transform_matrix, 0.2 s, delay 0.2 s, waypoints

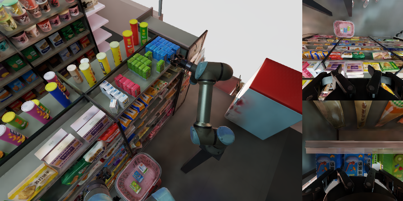R 690 -707 65, 100 -1 -2, 0 100 0, 72. L 382 358 314, 48 1 -88, -1 100 0, 88. Camera 159 252 1055, 33 -41 -85, -78 -62 0
right matrix: -0.025 0.005 1.000 0.690 -0.001 1.000 -0.005 -0.707 -1.000 -0.001 -0.025 0.065; gripper: 0.072
left matrix: -0.876 -0.012 0.482 0.382 -0.009 1.000 0.007 0.358 -0.482 0.002 -0.876 0.314; gripper: 0.088

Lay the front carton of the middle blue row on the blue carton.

right matrix: -0.018 0.005 1.000 0.690 0.001 1.000 -0.005 -0.707 -1.000 0.001 -0.018 0.064; gripper: 0.045
